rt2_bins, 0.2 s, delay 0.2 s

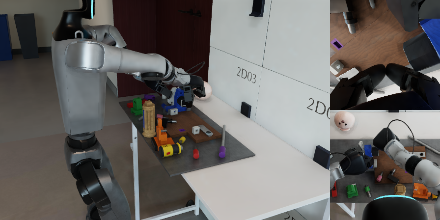R 389 25 66, 6 -24 -97, 57 81 -17, 0, tips -13 83 122, -12 91 121, -50 44 58. L 351 140 80, 73 3 -69, 2 -100 -2, 19, tips 8 70 122, 10 95 128, 46 41 54. Camera -90 -920 514, 34 85 -40, 93 -37 1

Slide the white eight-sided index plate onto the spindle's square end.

0 128 128 128 128 128 128 255 128 128 128 128 128 128 128 128 128 135 142 148 116 126 150 224 128 128 128 128 128 128 128 128 128
